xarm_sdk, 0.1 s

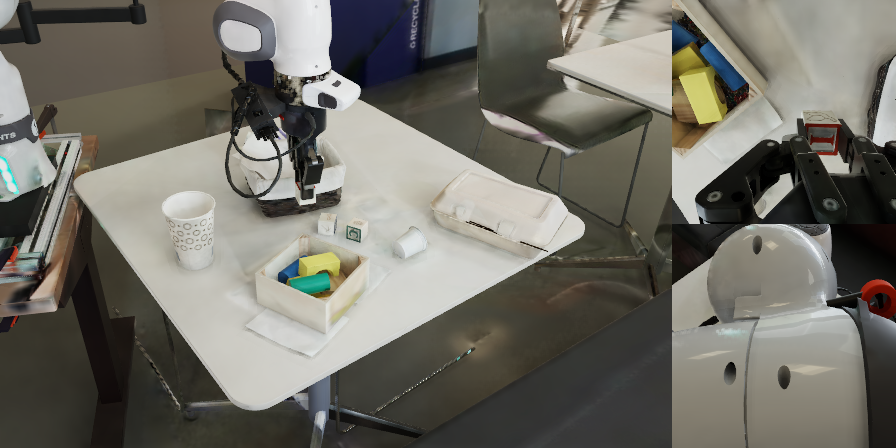R 540 -248 117, 0 1 -100, -15 99 1, 30. Camera 428 -1177 684, 15 81 -57, 99 -17 1
arm.set_servo_cartesian([539.7, -247.8, 116.8, 179.6, -0.2, -171.2])
arm.set_gripper_position(290)

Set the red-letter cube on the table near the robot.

arm.set_servo_cartesian([489.1, -240.9, 134.9, 180.0, -0.4, -174.1])
arm.set_gripper_position(3)
